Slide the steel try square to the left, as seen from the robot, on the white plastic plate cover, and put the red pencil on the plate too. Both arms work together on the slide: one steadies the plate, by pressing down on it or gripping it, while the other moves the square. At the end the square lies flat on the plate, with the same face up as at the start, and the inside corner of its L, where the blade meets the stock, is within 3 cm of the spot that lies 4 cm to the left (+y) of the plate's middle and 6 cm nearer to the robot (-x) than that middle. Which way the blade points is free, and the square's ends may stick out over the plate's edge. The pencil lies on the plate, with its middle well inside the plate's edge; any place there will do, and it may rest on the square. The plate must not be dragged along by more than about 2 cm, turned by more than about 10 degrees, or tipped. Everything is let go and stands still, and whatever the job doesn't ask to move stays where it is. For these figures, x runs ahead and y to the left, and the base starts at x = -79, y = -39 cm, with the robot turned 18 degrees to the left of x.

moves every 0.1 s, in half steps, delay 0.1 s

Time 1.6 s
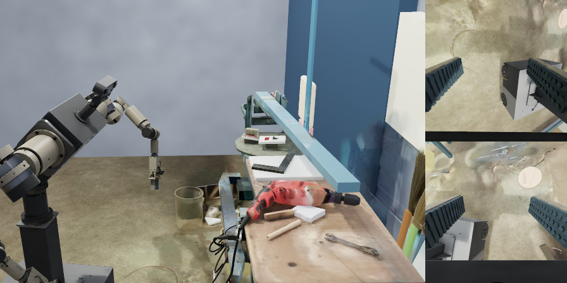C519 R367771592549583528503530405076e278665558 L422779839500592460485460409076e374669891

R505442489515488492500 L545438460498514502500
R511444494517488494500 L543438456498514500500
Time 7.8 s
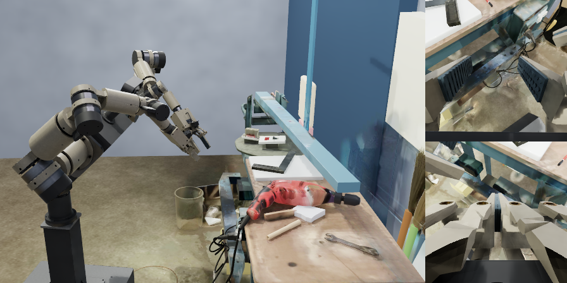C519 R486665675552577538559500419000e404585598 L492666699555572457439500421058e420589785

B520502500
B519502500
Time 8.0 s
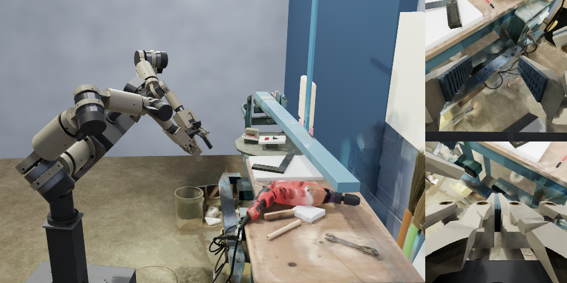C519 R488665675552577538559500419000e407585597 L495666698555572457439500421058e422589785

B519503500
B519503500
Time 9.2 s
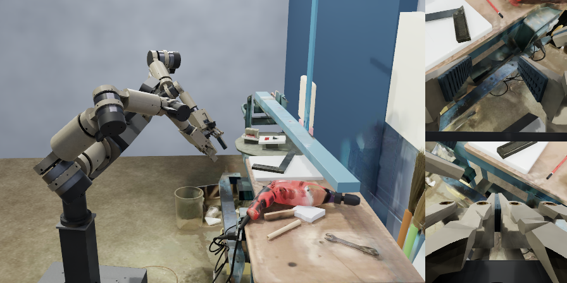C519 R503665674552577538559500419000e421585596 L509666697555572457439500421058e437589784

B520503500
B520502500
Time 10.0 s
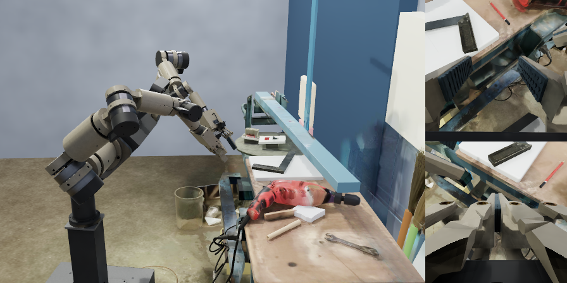C519 R513665673552577538559500419000e431585595 L519666696555572457439500421058e446589783

B520503500
B520503500
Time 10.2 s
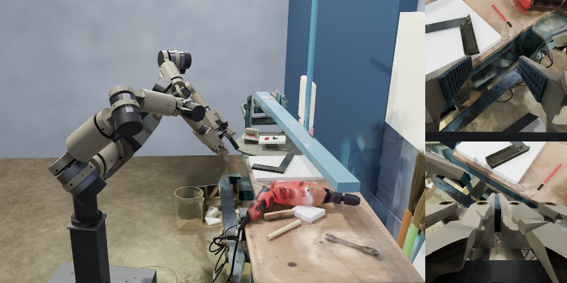C519 R515665672552577538559500419000e434585595 L522666696555572457439500421058e449589783

B520503500
B520502500
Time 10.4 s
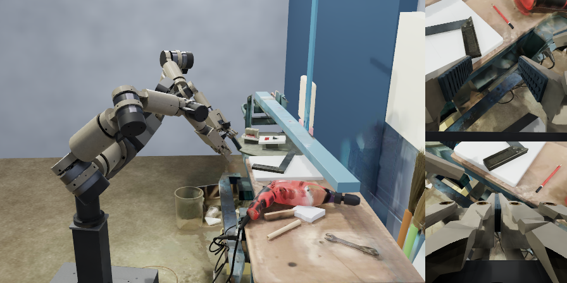C519 R518665672552577538559500419000e436585595 L524666696555572457439500421058e451589783

B520502500
B519502500
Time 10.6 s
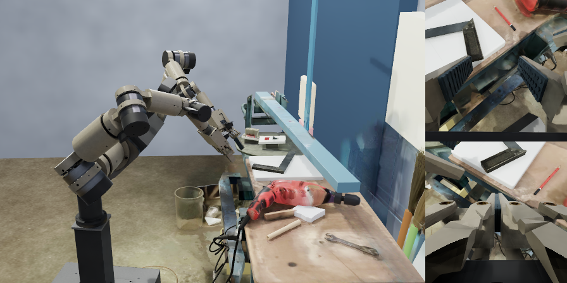C519 R520665672552577538559500419000e439585595 L527666696555572457439500421058e454589782

B519502500
B519502500
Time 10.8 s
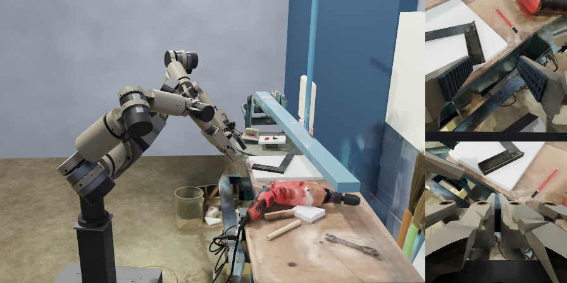C519 R523665672552577538559500419000e441585594 L529666695555572457439500421058e456589782

B520502500
B520502500
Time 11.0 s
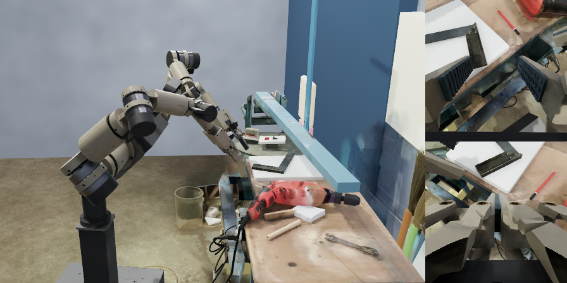C519 R525665672552577538559500419000e443585594 L531666695555572457439500421058e459589782

B520503500
B520503500
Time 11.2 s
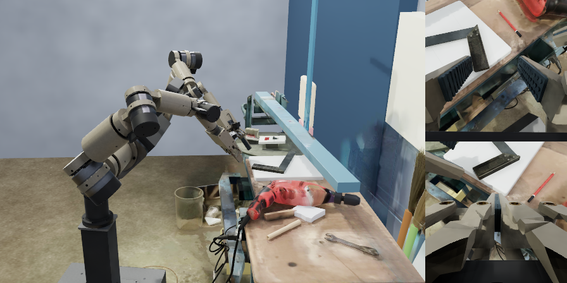C519 R527665671552577538559500419000e446585594 L534666695555572457439500421058e461589782

B519503500
B519502500
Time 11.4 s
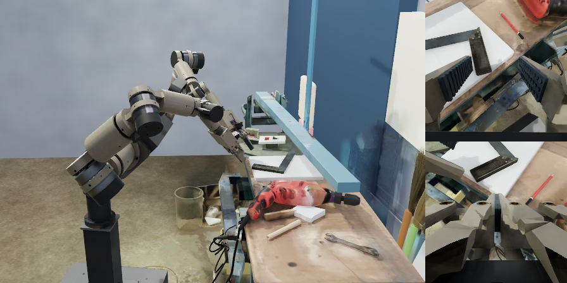C519 R530665671552577538559500419000e448585594 L537666695555572457439500421058e464589781

B519502500
B520502500
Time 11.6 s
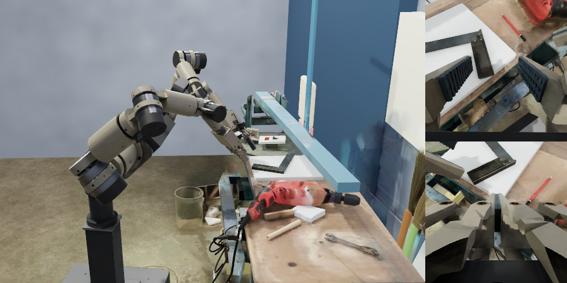C519 R532665671552577538559500419000e451585594 L539666695555572457439500421058e466589781

B520502500
B520502500
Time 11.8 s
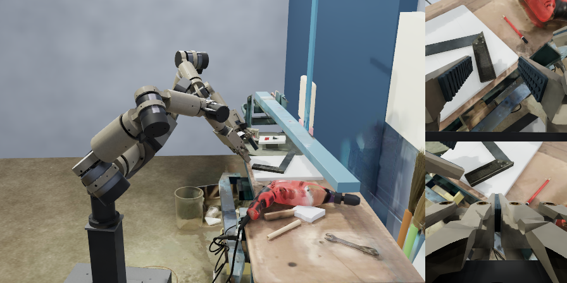C519 R535665671552577538559500419000e453585593 L541666694555572457439500421058e469589781

B520502500
B520502500
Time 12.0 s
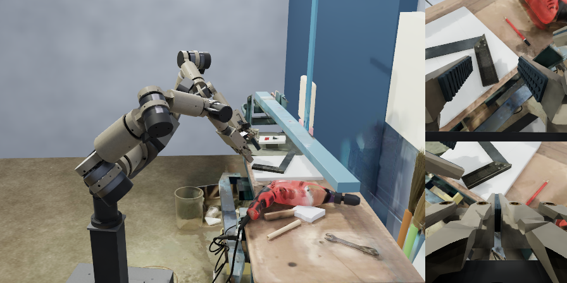C519 R537665671552577538559500419000e456585593 L544666694555572457439500421058e471589781

B520503500
B515502500
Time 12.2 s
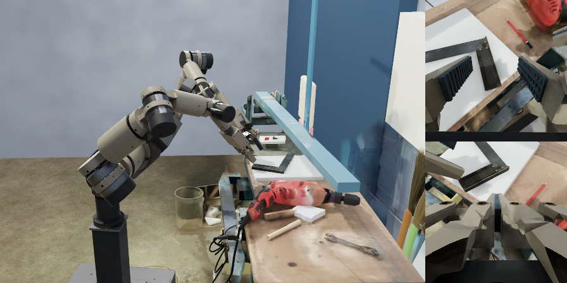C519 R540665670552577538559500419000e458585593 L546666694555572457439500421058e473589781

B510502500
B505502500
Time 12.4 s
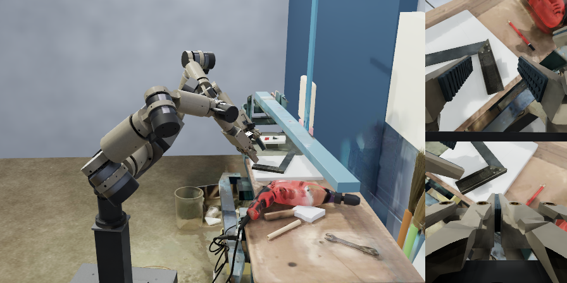C519 R542665670552577538559500419000e460585593 L548666694555572457439500421058e475589780

hold
hold
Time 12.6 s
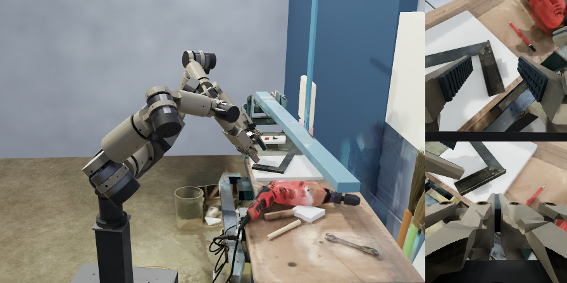C519 R542665670552577538559500419000e461586593 L548666694555572457439500421058e476589780

hold
R505508507 L508506499502494502500
R508516517 L516510496502490502500
R509518519 L515514494501490504500
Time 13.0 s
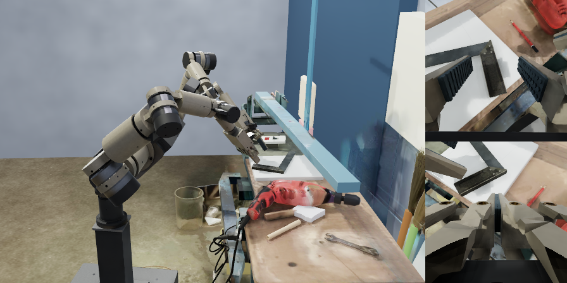C519 R543667672552577538559500419000e462586595 L550667693556573460442500419058e476590778

R509518519 L518514498503488504500
R506514515 L514510496503490504500
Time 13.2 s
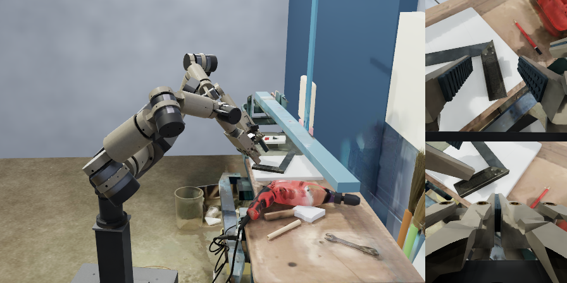C519 R544669674552577538559500419000e463587596 L552669693557574463446500416058e477592776

R506516511 L512512496501492504500e521518489
R506518511 L512514496500490502500e521520489
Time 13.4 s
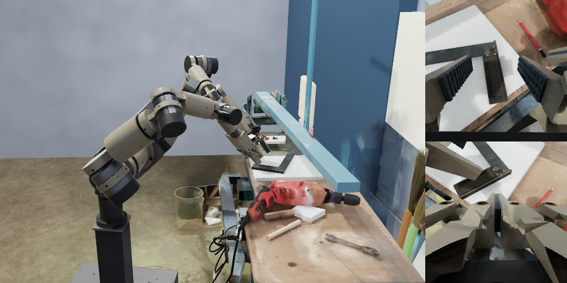C519 R544670676552577538559500419000e464588598 L554670693557575466448500414058e479594774

R506518511 L510514497503490504500
R506516511 L510512497503492504500
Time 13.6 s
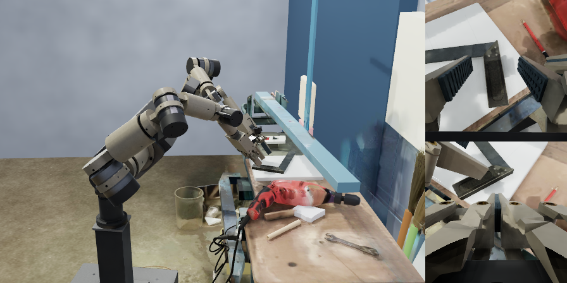C519 R545672677552577538559500419000e465588599 L555671693557576469452500412058e481596773

R503514510 L510512497500494502500
R503514508 L508510499500494502500
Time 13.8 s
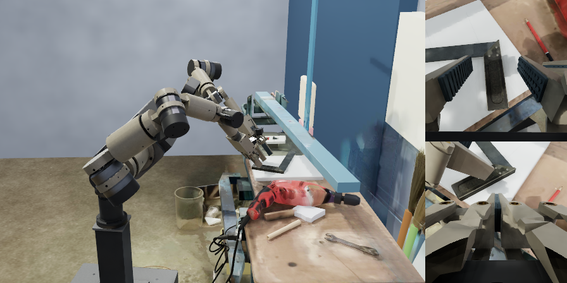C519 R545674678552577538559500419000e466589601 L556672692557576470454500411058e482598771

R503510506 L506508499500494502500
R503510504 L506510499500496502500e518514498
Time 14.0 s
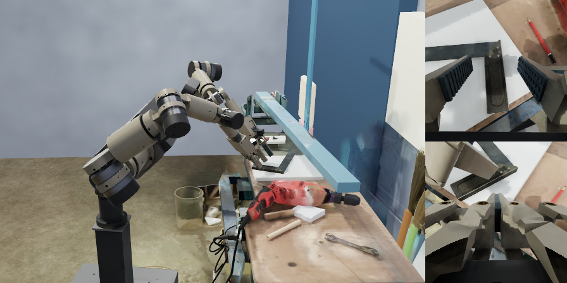C519 R546675679552577538559500419000e467589601 L557673692558577472456500410058e483599770

R503512504 L504510499500496502500e520516499
R503512504 L502510498500496502500
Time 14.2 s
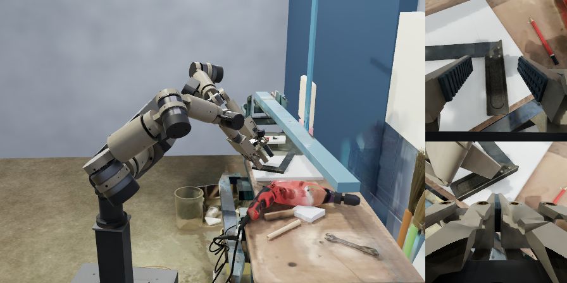C519 R546676679552577538559500419000e467590602 L557674692558577473457500410058e484600770

R502510502 L502510500500496502500
R500508502 L504510499
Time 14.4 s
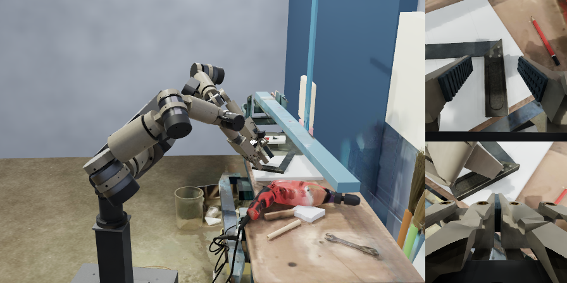C519 R546677679552577538559500419000e468590602 L557675692557578474459500409058e485601769

R500508502e497498510 L504508499500496500500
R500508502 L502506500
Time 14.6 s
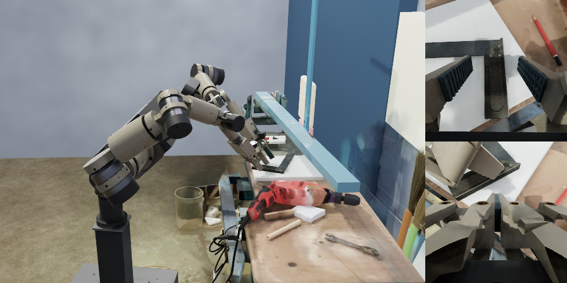C519 R546678680552577538559501419000e468590603 L558676692558578474460500408058e485602768

R502508500 L502506500502498502500e521514503
R500506502 L502506502e523516505
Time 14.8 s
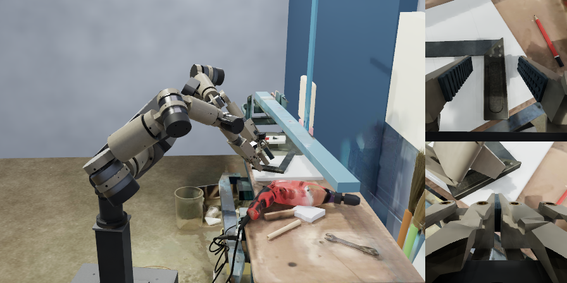C519 R546678679552577538559500419000e468590604 L558676692558578476460501408058e486603768

R500506502 L500508498
R500506502 L502504500500498500500
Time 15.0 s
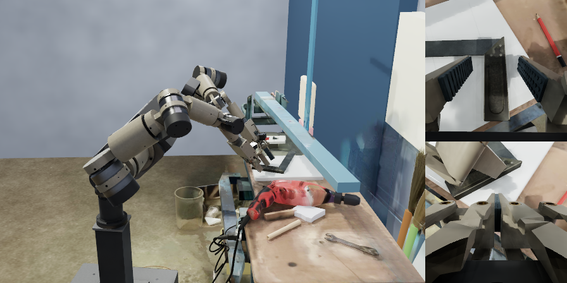C519 R546679680552577538559500419000e468590604 L558677692557578476460500408058e487604768

R500506502 L502504500
R500504500 L500506500500498502500
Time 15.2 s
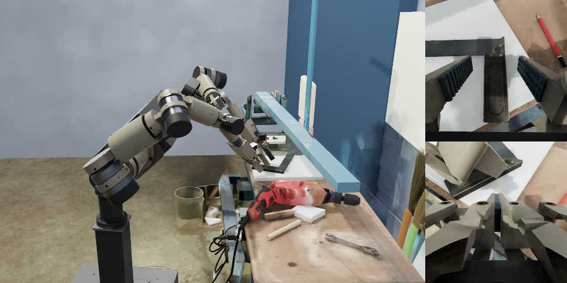C519 R546679680552577538559500419000e468591604 L558677692558578476461501408058e488604768

R500504500 L502506500e515512504
R502506502 L502504500500498500500e517512504
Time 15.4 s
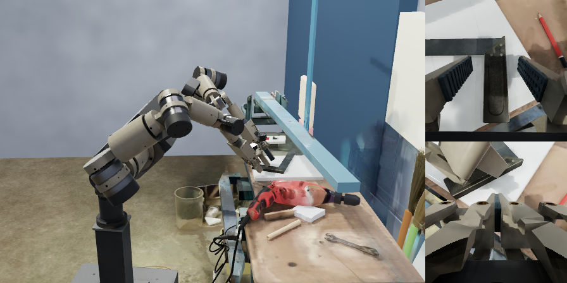C519 R546680680552577538559500419000e468591604 L559678692557578477462501408058e489605768

R500506502 L500506500
R500504502 L500506500500498502500
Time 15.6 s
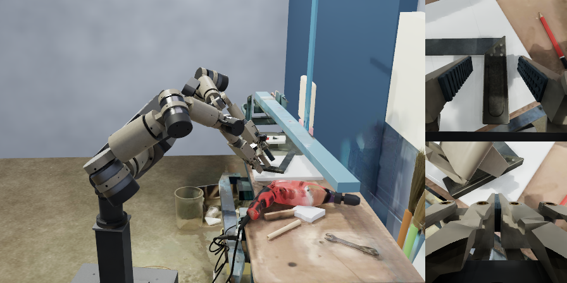C519 R546680680552577538559500419000e469591604 L559678692558578477462500407058e490606768

R500506502 L502504500
R502506500 L502504500
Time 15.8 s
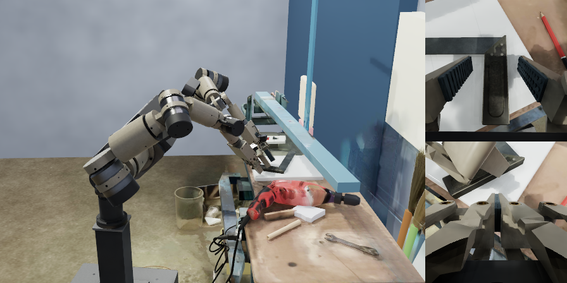C519 R547681680552577538559500419000e469591605 L559678692557579478463500407058e490607768

L500504500500498500500
hold
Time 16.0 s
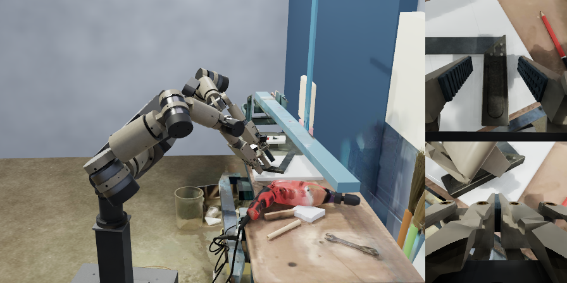C519 R547681680552577538559500419000e469591605 L559679692557579478464500407058e490607768

Le511508505
Le513506506
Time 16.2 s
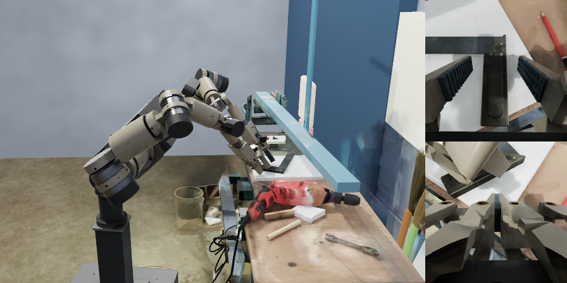C519 R547681680552577538559500419000e469591605 L559679692558579478464501407058e490607768

hold
hold
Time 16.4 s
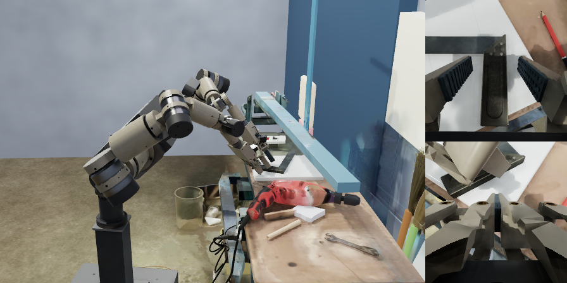C519 R547681680552577538559500419000e469591605 L559679692557579478464500407058e491608768

hold
hold
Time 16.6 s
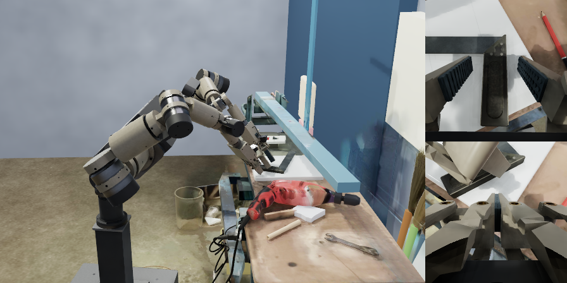C519 R547681680552577538559500419000e469591605 L559679692557579478464500407058e491608768

hold
hold
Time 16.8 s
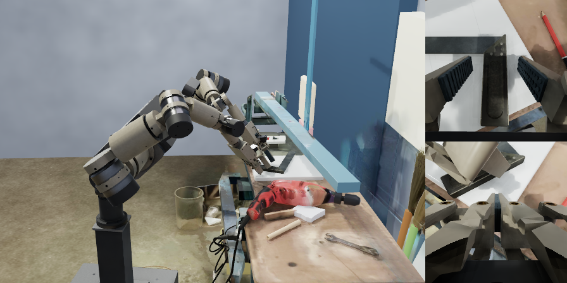C519 R547681680552577538559500419000e469591605 L559679692557579478464500407058e491608768

hold
R500504502 L500504502
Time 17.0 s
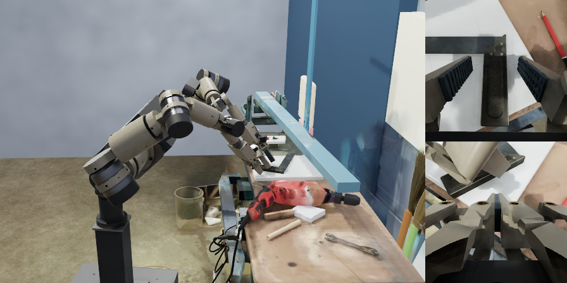C519 R547681680552577538559500419000e469591605 L559679692557579478464500407058e491608768

R500506502 L500506502
R498504500 L502504500
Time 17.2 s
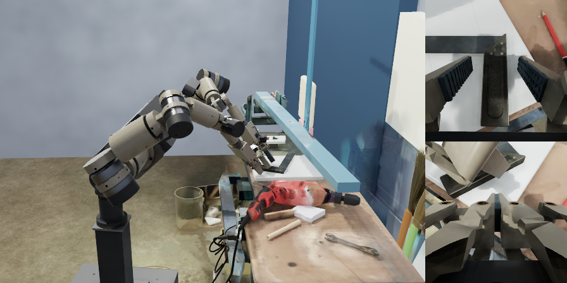C519 R547682680552577538559500419000e469591605 L559679692557579478464500407058e491608768

R498504500 L502504500
R500506500 L500506500
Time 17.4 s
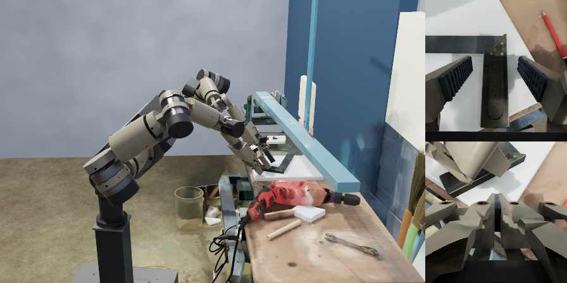C519 R547682680552577538559500419000e469592605 L559680692557579478464500407058e491608768

R500506500 L500506500e513510506
Le515510508
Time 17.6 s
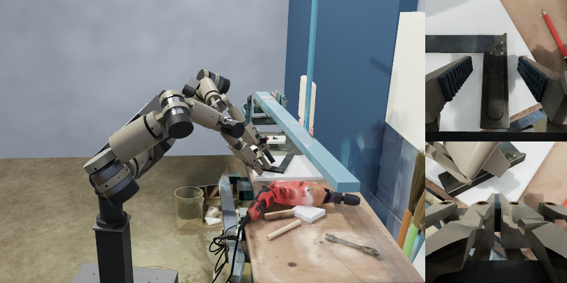C519 R547682680552577538559500419000e469592605 L559680692558579478464501407058e492609768

R500500500 L500500500
L500500500
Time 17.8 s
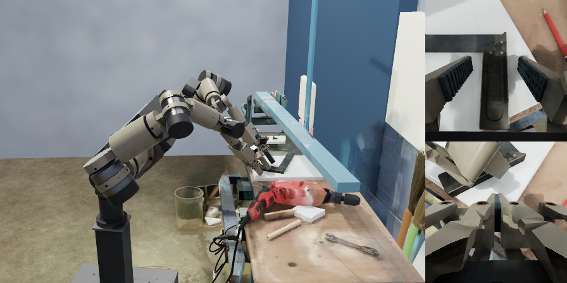C519 R547682680552577538559500419000e469592605 L559680692558579478464500407058e493609769

hold
hold
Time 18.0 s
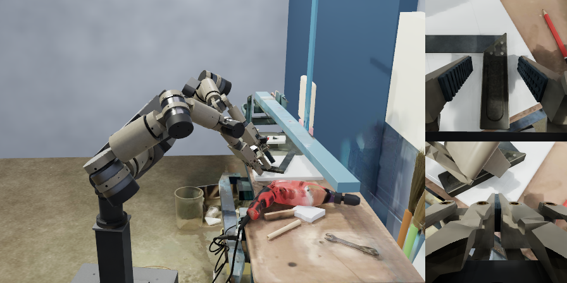C519 R547682680552577538559500419000e469592605 L559680692557579478464500407058e493609769

L500504500500500500492
L500506500500500500492
R500502500 L500506500500500500495
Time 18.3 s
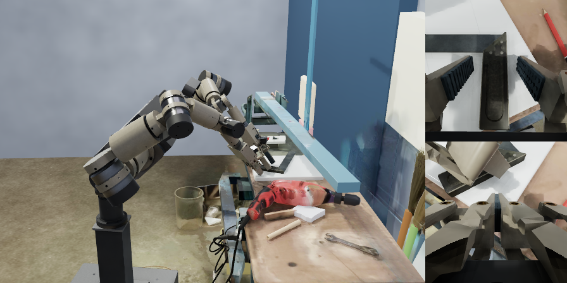C519 R547682680552577538559500419000e469592605 L559681692557579478464500407051e493609769

L500506500
L500506500
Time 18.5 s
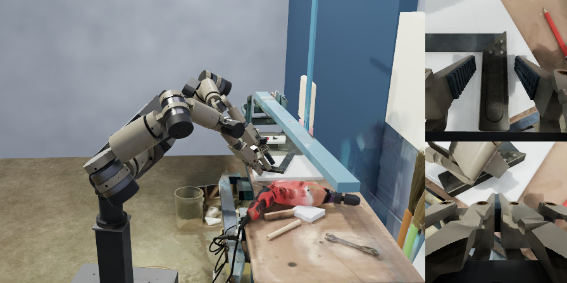C519 R547682680552577538559500419000e469592605 L559681691557579478464500407050e493610769

R500502500 L500506500
L500504502e513510504
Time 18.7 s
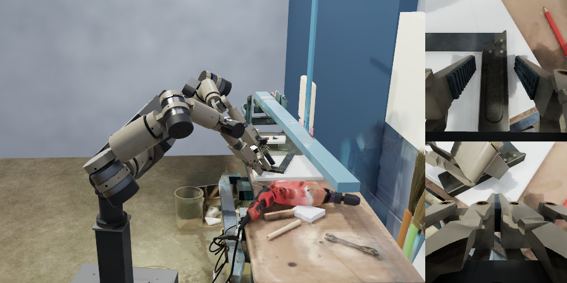C519 R547682680552577538559500419000e469592605 L559682691557579478464500407050e494610769

L500502502500500500470e513510504
L498504498500500500470
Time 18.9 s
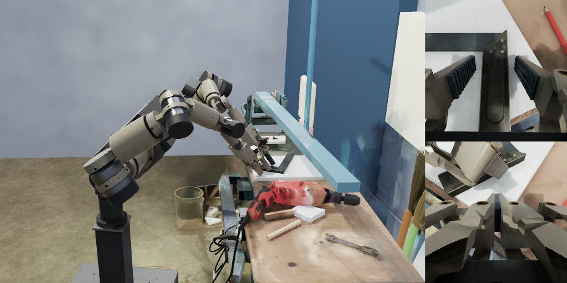C519 R547682680552577538559500419000e469592605 L559682692558579478464500407041e495611769

L500502500500500500480
L500502500500500500486
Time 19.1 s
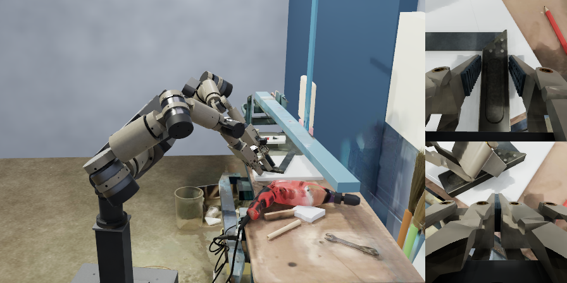C519 R547682680552577538559500419000e469592605 L559682691558579478464500407036e495611769

L500502500500500500485
L500502500500500500485
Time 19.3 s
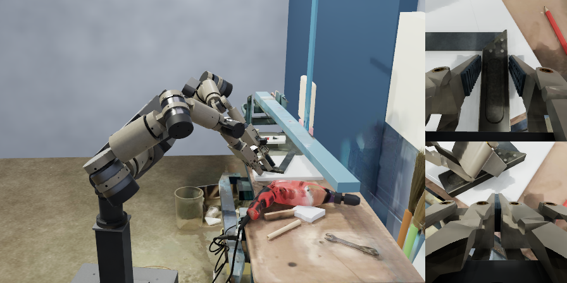C519 R547682680552577538559500419000e469592605 L559682691558579478464500407036e495611769

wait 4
L500500512500504500490
L499500524500508500490
